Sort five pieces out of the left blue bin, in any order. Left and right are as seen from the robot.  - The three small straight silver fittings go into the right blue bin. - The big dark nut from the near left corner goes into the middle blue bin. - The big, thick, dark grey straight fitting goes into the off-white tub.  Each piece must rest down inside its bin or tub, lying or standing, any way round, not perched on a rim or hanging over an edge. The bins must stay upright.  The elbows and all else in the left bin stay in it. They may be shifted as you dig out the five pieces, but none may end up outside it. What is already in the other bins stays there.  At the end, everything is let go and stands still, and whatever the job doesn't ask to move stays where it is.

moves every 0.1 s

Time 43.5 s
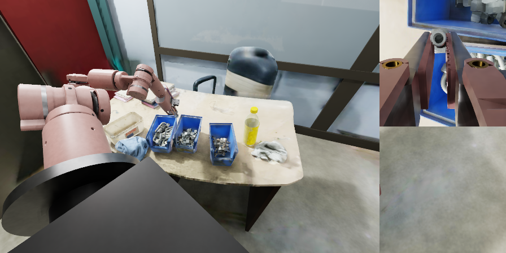C542 R684681260553566553572498430081e595628168 L485631420522586546491549413008e403569390 E544542

L552506471
L550508470500502499493
L560501471502502496493e568538512
L557506468501502497493
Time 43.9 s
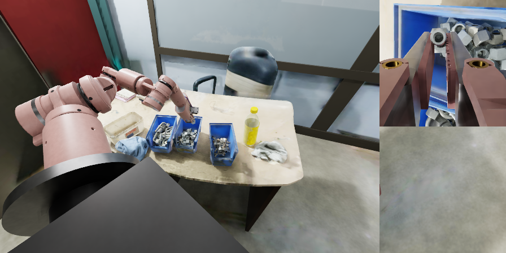C542 R684681260553567553572498430081e595628168 L507633409526584548492551415008e429571398 E544542

L558502472501501496493
L558503470501502496493
L549504475501502497493e552535478
L541503479e542533475
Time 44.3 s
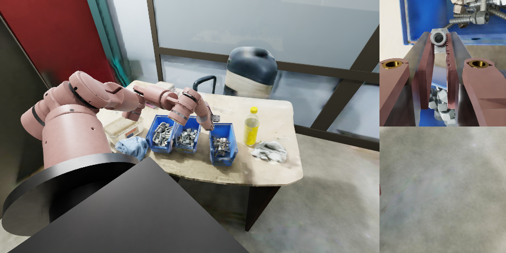C542 R684681260553567553572498430081e595628168 L528635398530582549492553416008e452585392 E544542

L529503483499500498493
L518501489
L508501495
L503500498e502508494
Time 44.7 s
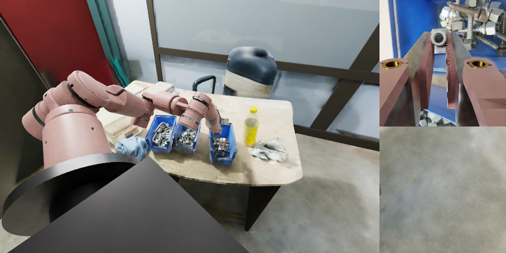C542 R684681260553567553572498430081e595628168 L535635394531582549493553415008e460589388 E544542

L501500500e500508495
hold
hold
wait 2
L503508505501500499493
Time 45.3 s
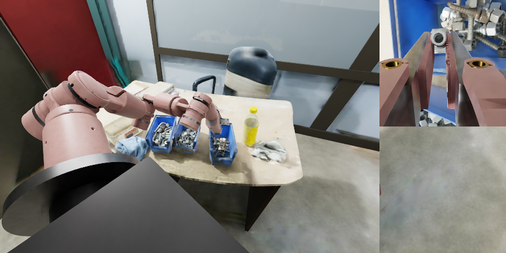C542 R684681260553567553572498430081e595628168 L536636394532581549493553416008e460591386 E544542

L506516509
L508526515
L511532520e490517491
L511534522e491519489
